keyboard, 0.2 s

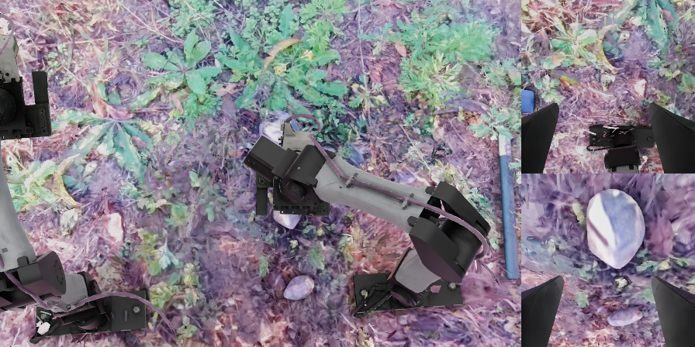R 54 1225 354, -7 98 21, 100 7 0, 87. L -397 984 425, -5 90 44, 100 1 10, 87. Camera 1472, 0 94 33, 100 0 0

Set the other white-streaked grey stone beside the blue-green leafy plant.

-
